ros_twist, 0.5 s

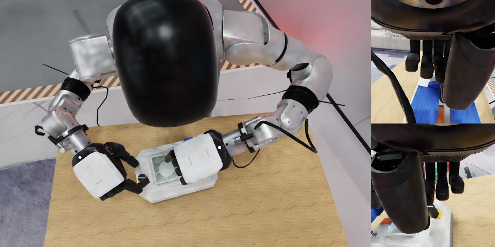R 159 -111 291, -18 55 -82, 92 38 5, 40, tips 4 86 208, -10 176 199, -14 78 131, -32 80 122, -51 87 115. L 144 17 315, -50 -10 -86, -13 99 -4, 9, tips -58 -104 196, -69 -155 184, -50 -79 119, -66 -79 108, -83 -84 96. Camera 295 -6 895, -39 5 -92, 13 99 0

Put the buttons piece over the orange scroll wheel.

right_twist: {linear: {x: 0.000, y: 0.000, z: 0.000}, angular: {x: 0.00, y: 0.00, z: 0.00}}
right_gripper: {position: 0.046}
right_thumb: {thumb_x: 0.000, thumb_y: 0.000, thumb_z: 0.000}
right_index: {index_x: 0.000, index_y: 0.000, index_z: 0.000}
right_middle: {middle_x: 0.000, middle_y: 0.000, middle_z: 0.000}
right_ring: {ring_x: 0.000, ring_y: 0.000, ring_z: 0.000}
right_little: {little_x: 0.000, little_y: 0.000, little_z: 0.000}
left_twist: {linear: {x: -0.001, y: -0.003, z: -0.013}, angular: {x: 0.03, y: -0.04, z: 0.06}}
left_gripper: {position: 0.000}
left_thumb: {thumb_x: 0.000, thumb_y: 0.000, thumb_z: 0.000}
left_index: {index_x: 0.000, index_y: 0.000, index_z: 0.000}
left_middle: {middle_x: 0.000, middle_y: 0.000, middle_z: 0.000}
left_ring: {ring_x: 0.000, ring_y: 0.000, ring_z: 0.000}
left_little: {little_x: 0.000, little_y: 0.000, little_z: 0.000}
